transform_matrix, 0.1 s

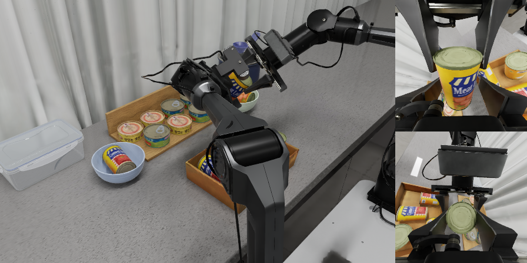R 344 -45 230, 43 74 -51, 82 -8 57, 54. L 372 -35 187, 19 -82 -54, -83 16 -54, 73. Camera -145 590 623, 58 -58 -57, -71 -71 0
right matrix: -0.382 0.817 0.433 0.344 0.665 -0.083 0.743 -0.045 0.642 0.571 -0.511 0.230; gripper: 0.054
left matrix: -0.530 -0.826 0.190 0.372 -0.548 0.163 -0.820 -0.035 0.647 -0.539 -0.539 0.187; gripper: 0.073

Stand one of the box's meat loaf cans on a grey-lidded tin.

right matrix: -0.382 0.816 0.433 0.345 0.665 -0.083 0.742 -0.045 0.642 0.571 -0.511 0.230; gripper: 0.013
left matrix: -0.532 -0.819 0.214 0.377 -0.561 0.152 -0.814 -0.034 0.634 -0.553 -0.541 0.190
